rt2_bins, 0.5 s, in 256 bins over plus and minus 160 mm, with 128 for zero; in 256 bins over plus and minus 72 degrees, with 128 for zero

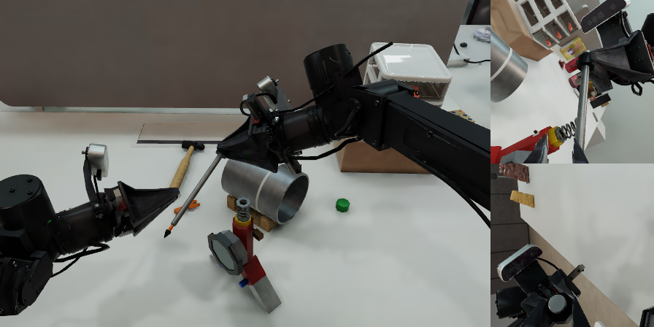R 433 27 242, 15 89 -44, 13 -45 -88, 18. L 374 112 203, 50 -87 0, -44 -25 86, 18. Camera -43 1 606, 77 0 -63, 0 -100 0

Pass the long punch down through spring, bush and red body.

0 101 118 198 90 76 141 255 121 139 119 166 104 125 203
